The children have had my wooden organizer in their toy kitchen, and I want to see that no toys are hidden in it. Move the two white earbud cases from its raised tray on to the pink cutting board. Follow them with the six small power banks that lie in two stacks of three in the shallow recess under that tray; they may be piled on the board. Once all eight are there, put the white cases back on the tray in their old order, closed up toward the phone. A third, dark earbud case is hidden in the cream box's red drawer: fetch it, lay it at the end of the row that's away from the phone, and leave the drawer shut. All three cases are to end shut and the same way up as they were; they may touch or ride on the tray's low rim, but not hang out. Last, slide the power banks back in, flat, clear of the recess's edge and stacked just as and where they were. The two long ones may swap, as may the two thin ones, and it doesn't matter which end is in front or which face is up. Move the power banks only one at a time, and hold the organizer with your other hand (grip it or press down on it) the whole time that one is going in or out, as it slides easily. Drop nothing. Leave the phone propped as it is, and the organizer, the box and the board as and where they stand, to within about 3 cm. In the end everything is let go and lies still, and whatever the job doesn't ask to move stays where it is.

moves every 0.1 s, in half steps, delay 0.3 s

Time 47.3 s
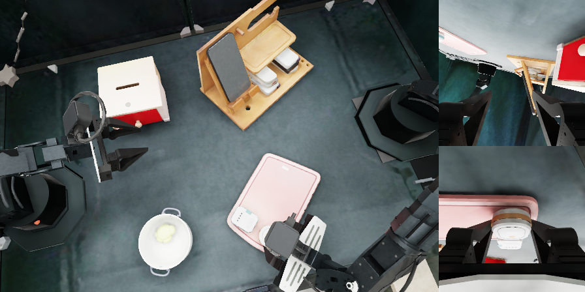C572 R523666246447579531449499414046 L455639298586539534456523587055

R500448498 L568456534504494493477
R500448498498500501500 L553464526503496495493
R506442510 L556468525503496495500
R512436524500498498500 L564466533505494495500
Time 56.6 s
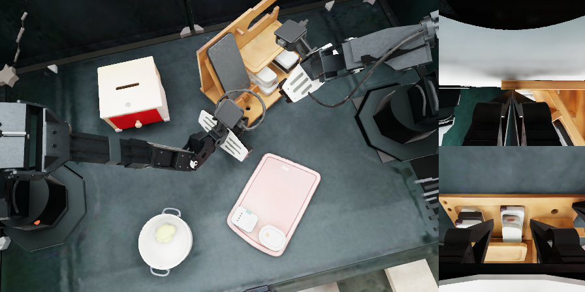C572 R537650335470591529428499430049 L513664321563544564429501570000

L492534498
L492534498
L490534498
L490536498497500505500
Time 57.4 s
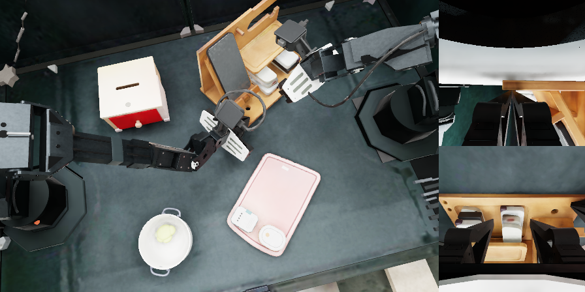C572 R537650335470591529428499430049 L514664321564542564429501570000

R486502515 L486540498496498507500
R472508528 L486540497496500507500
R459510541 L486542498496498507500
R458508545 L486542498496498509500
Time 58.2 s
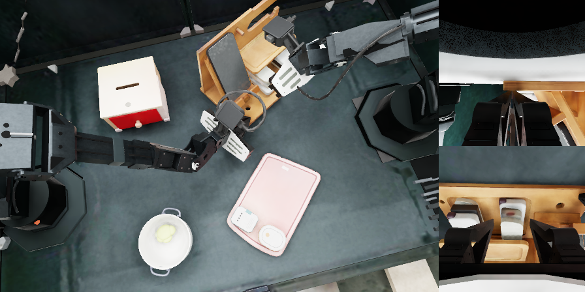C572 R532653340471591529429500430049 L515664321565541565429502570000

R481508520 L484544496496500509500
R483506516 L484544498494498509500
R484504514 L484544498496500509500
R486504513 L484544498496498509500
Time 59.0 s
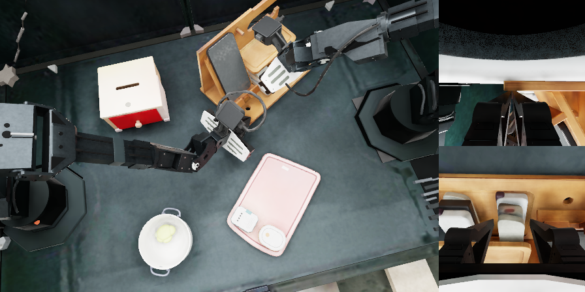C572 R527658344471591529429499430049 L515664321565540565429501570000

R494496509 L484544498496500509500
R492494506 L483546496494498509500
R494494507 L482546497494498509500
R494494507 L482544497494498509500
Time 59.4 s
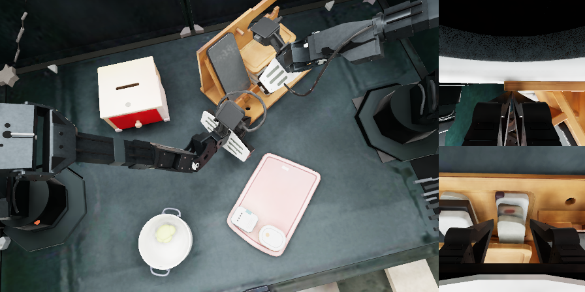C572 R527659345471591529429500430049 L515664321565540565429501570000

R497496505 L482544497494498509500
R497498503 L482546497496498509500
R498498501 L483546496496498509500
L482546497494498509500
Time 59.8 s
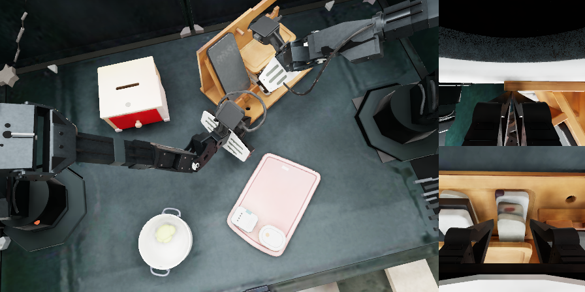C572 R526658346470591529429499430049 L515664321565540565429501570000

L482546497494498509500
L482546497493500511500
L482546497493498511500
L482548497493500511500
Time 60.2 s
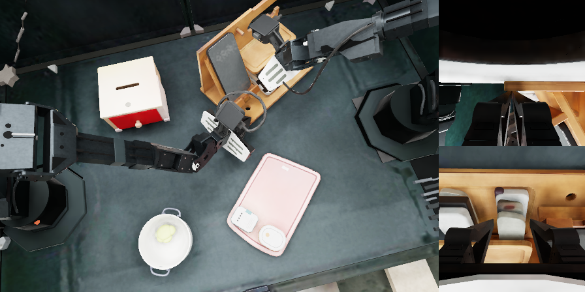C572 R526658346470591529429499430049 L515664321565540565429501570000

R500500500500500500479 L482546497493498511500
R500500500500500500479 L482546497495500511500
R500500500500500500488 L482546497495500511500
R500500500500500500490 L482546497494498509500
R500500500500500500490 L482546497494498509500
R500500500500500500490 L482546497495500511500
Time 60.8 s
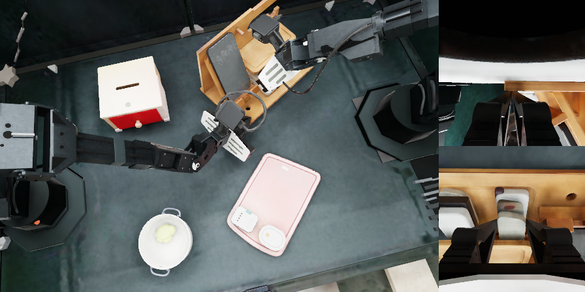C572 R526658346470591529429499430038 L515664321565540565429502570000

R500494500 L482544497496500509500
R500488500 L482546497495500511500
R500488500 L482546497495498511500
R498490500 L480548497493498511500
R498490500 L480546497494498509500
R498490500 L480548497493498511500
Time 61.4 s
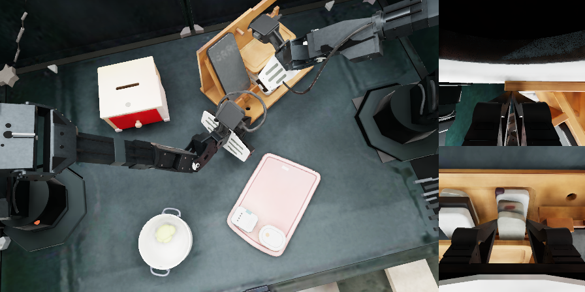C572 R526658346471591529428499430038 L515664321565540565429501570000

R498490500 L482548497495500511500
R498490501 L480550497495500511500
R498490500 L482548497494498509500
R496492499 L480546497496498509500
R498496500 L480546497493498511500
L480546497493498511500
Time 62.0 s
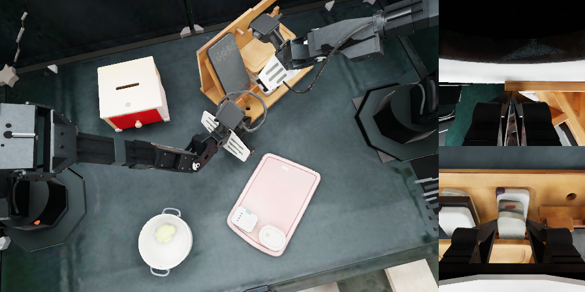C572 R526657346471591529428499430038 L515664321565540565429501570000

L480548497493498511500
L480548499495498511500
L482548497495500511500
R523502481 L482546497495500511500
R546502464501500496490 L482546497493500511500
R558504449 L482546497495500511500
R561506439 L481548495495500511500
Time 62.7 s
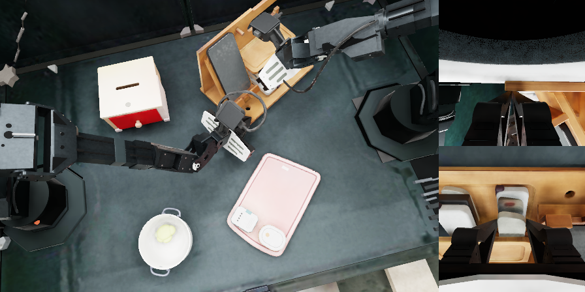C572 R526656346470591529428499430038 L515664321565540565429502570000

R563508440 L481548495493500511500
R562510442 L480548497493498511500
R559510437501496496490 L480548497495498511500
R553510431501494494490 L480548497495498511500
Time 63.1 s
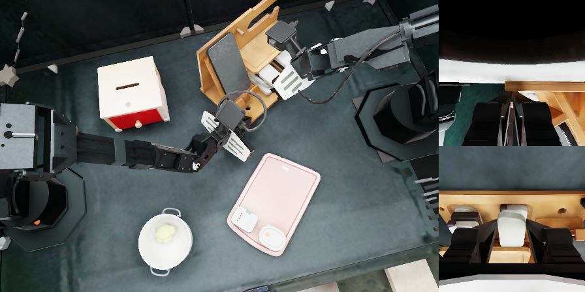C572 R535655338470591529428499431038 L515664321565540565429502570000

R540508442501494494490 L480550497495498511500
R527510441503492497490 L480548497495500511500
R517508432502490499490 L480546497496500509500
R512508429502488499490 L480548497493500511500
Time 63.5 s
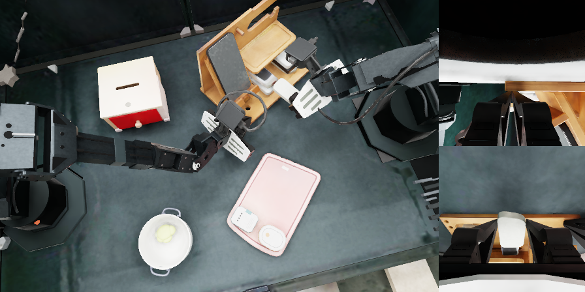C572 R543655326470591528429498429038 L515664321565540565429502570000

R513510425503486497490 L480548497493498511500
R511508424503488495490 L480548497493498511500
R508508428503488495490 L480548499493498511500
R502510426503488497490 L478550498493498511500
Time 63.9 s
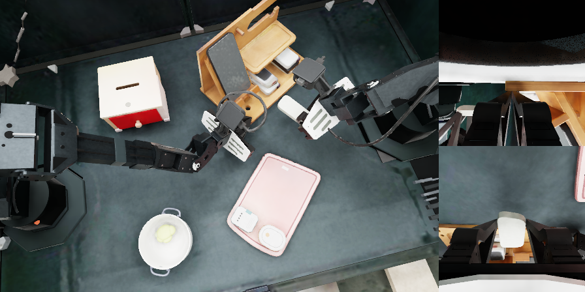C572 R545655314467591526433497425038 L516664321565540565429502571000

R497512423503488497490 L478550498493498511500
R496512427505488497490 L480548497493498511500
R494514426505488497490 L480548497495498511500
R491512423505490497490 L480550497493498511500
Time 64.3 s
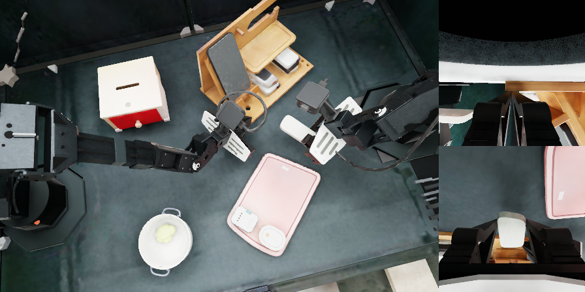C572 R546655301466591524439497421038 L516664321565540565429502571000

R492514428505490497490 L480550497493498511500
R492524442504492499490 L480548497493498511500
R494532459502494499490 L480548497493498511500
R495534470502494499490 L480548497493498511500
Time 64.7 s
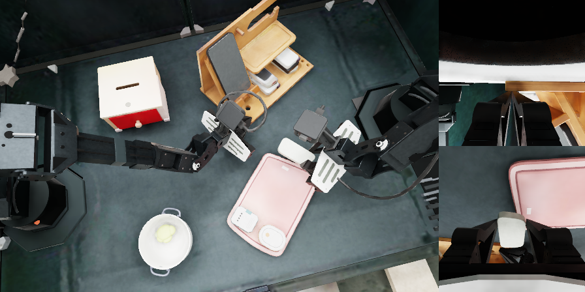C572 R544656288464591522445498417038 L516664321565540565429502570000

R496530476 L480548499495498511500
R499524481 L480548499495498511500
R501524490 L480548497493498511500
R500522494 L480548497493498511500
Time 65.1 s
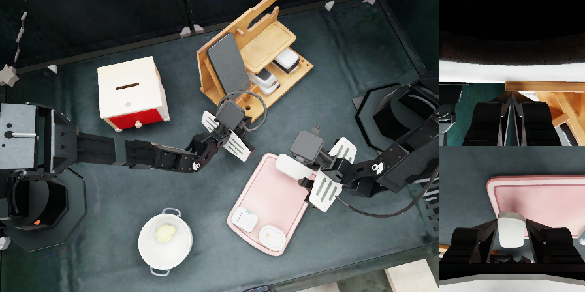C572 R543660281464591520448498415038 L516664321565540565429502570000

R501522496 L480548497495498511500
R501522496 L480548497495498511500
R501520496 L480550497495498511500
R502522499 L480548499495498511500
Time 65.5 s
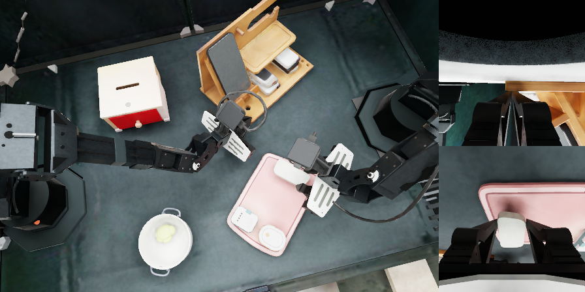C572 R542662279464591520448498415038 L516664321565540565429502570000

R504518501 L480548497495500511500
R504514501 L480548499493498511500
R506512501 L480548499493498511500
R506510501 L480550497493500511500
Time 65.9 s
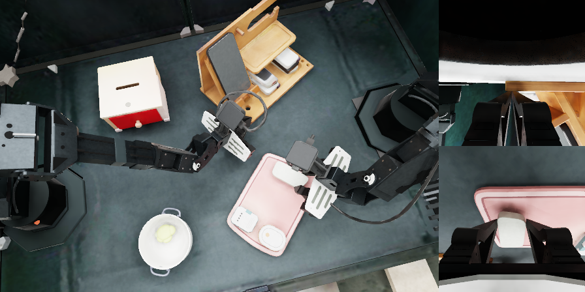C572 R542664278463591520448498415038 L516664321565540565429502570000

R505510503 L480548497495500511500
R503506503 L480548497495498511500
R503506503 L481550495493498511500
R503504503 L480550497493498511500
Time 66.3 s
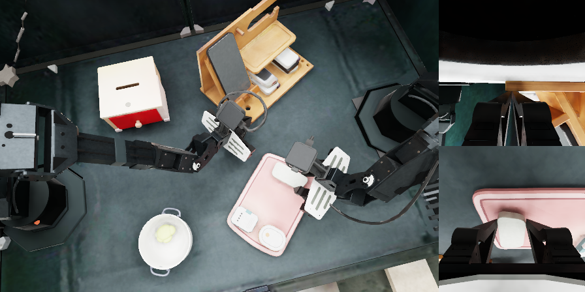C572 R542665278463591520448498414038 L516664321565540565429502570000

L478550497495498511500
R503502503 L478550497493498511500
L478550497493498511500
L480550499493498511500
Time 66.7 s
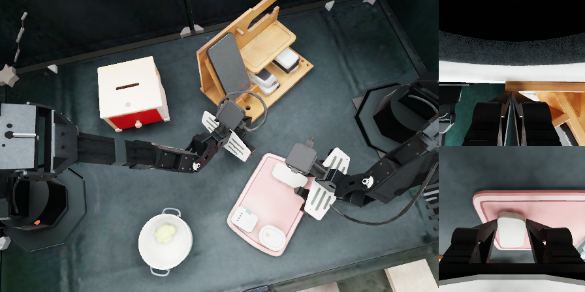C572 R542666278464591521448499414038 L516664321565540565429502570000

L480550499495498511500
L480550497495500511500
L478552498493498511500
L480548497493498511500
R500500500500500500514 L480548497493498511500
R500500500500500500511 L480548499493498511500
R495470495498500501507 L478550497493498511500
R492440490497500503500 L478548498493498511500
R497424512499502506500 L478548497493498511500
R507426539502504507500 L480550497493498511500
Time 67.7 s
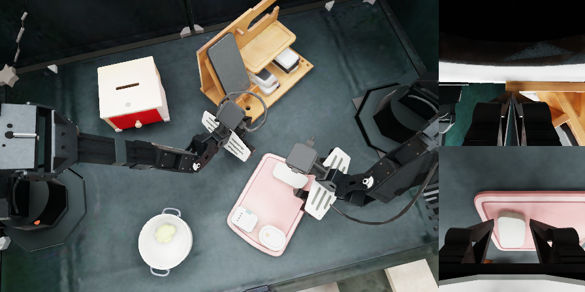C572 R542666278464591521448500414048 L516664321565540565429502570000

R511450563505508512500 L478550497493498511500
R513476580507512512500 L478550498493498511500
R508490574507512512500 L480548497493498511500
R505494578509512513500 L478548498493498511500
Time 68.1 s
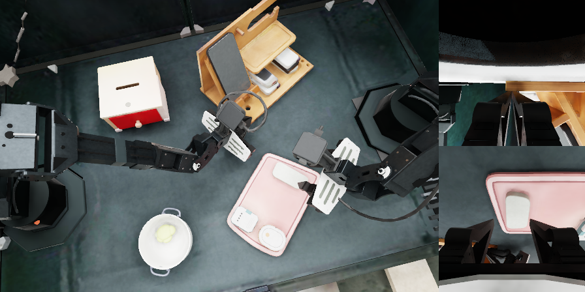C572 R543655282462589523448500415048 L516664321565540565429502570000

R502494581509512513500 L478548498493498511500
R502496575509512513500 L478548498493498511500
R495496577507512512500 L480550499493498511500
R492498579508510510500 L480548497493498511500
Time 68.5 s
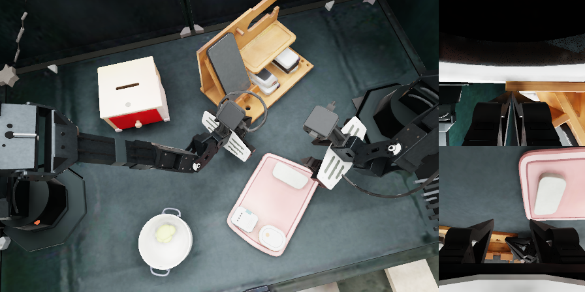C572 R545653295457585530442500418048 L516664321565540565429502570000

R491500576508510510500 L480548497493498511500
R485502577508510510500 L478548498493498511500
R478504577508510510500 L478548498493498511500
R477506573508510508500 L478550498493498511500
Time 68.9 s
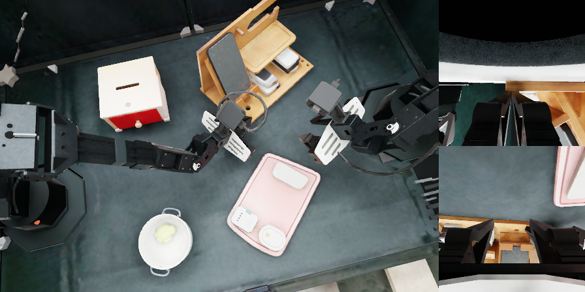C572 R545653308454580538437500422048 L516664321565540565429502570000

R479504567506508508500 L478550497493498511500
R479506559507506506500 L480548497493498511500
R480506553505506505500 L478548498493498511500
R485506544505506503500 L480546497495500511500
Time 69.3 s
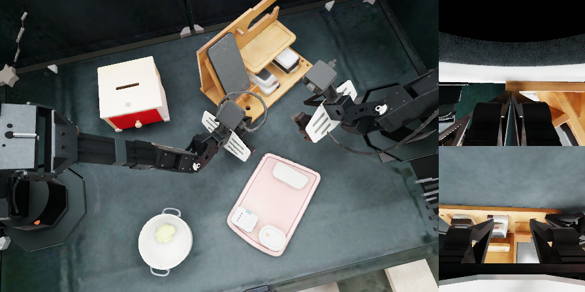C572 R542653321452576544433500426048 L516664321565540565429502570000

R489506534503504503500 L478548497493498511500
R491504529 L480546497493498511500
R492504525504504501500 L480546497493498511500
R495504521 L478548498493498511500
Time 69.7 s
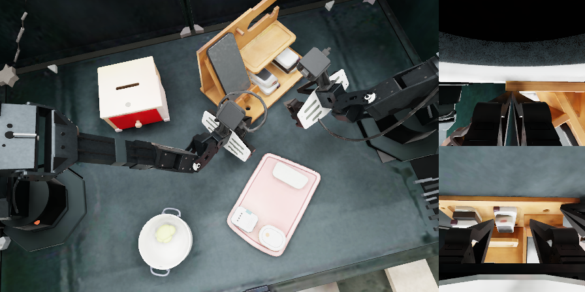C572 R538654329450573548430499428048 L516664321565540565429502570000

R496504517 L478548497495500511500
R493504519 L480548497495500511500
R493504519501504502500 L480548497495500511500
R494504517 L478548497493498511500
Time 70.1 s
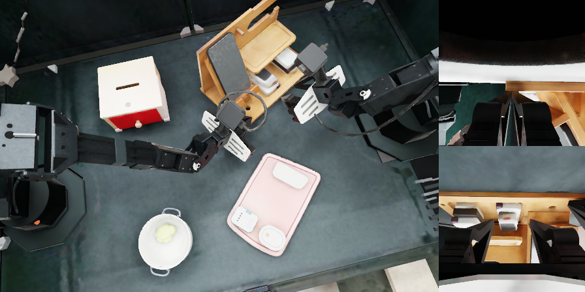C572 R537654333450571549430500429048 L516664321565540565429502570000

R497504512 L478548497493498511500
R500504508 L478550497495498511500
R500504506 L480548497495498511500
R501504504 L478550498493498511500
